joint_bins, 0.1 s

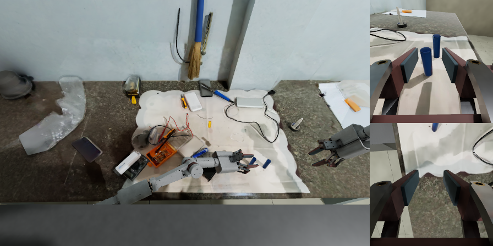R joints 108 -41 -85 -101 62 116 -76, 383 -512 151, 1 17 -98, 100 -7 0, 40. L joints -93 -106 153 -70 -38 23 44, 409 -303 59, 16 -92 -35, -98 -19 4, 40. Torso joints 610. Base. Head 0 56. Camera 116 1 806, 55 0 -83, 0 -100 0

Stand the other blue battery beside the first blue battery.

128 128 128 128 128 128 128 132 128 129 128 124 130 130 126 131 128 128 128 128 128 128
